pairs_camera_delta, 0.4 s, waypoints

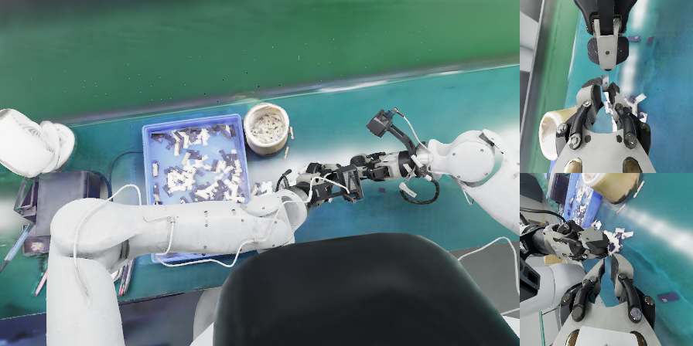R 210 -7 898, -82 10 57, 49 -40 78, 10. L 168 -3 914, 62 -42 67, 31 91 28, 10. Camera 978, 0 -21 -98

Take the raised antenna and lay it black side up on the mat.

R: position x=-17 y=+2 z=+11 rotation rx=+0.0 ry=-0.1 rz=+0.0 grip=-1 | L: position x=+0 y=+0 z=+0 rotation rx=+0.0 ry=+0.0 rz=+0.1 grip=-6
